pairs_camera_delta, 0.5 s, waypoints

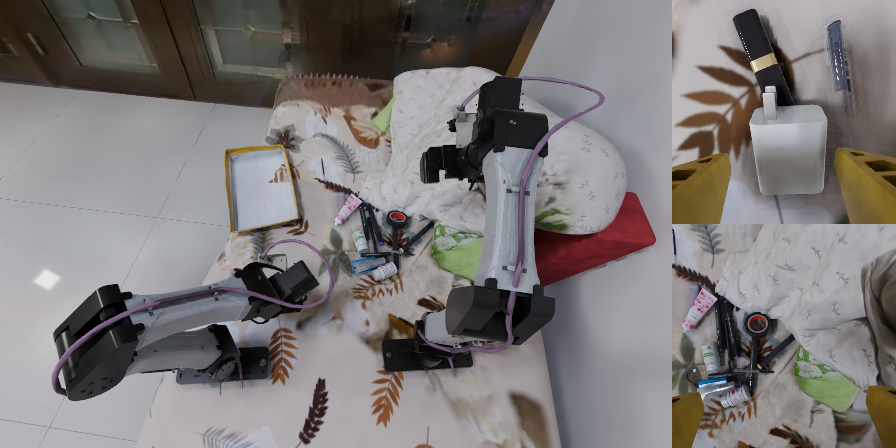R 239 -104 721, -3 7 100, 100 -3 3, 94. L -139 174 865, -6 12 99, 99 -8 7, 61. Camera 868, 0 -54 -84

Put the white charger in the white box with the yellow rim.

L: position x=+0 y=+21 z=+31 rotation rx=+0.5 ry=+0.3 rz=-0.6 grip=-1
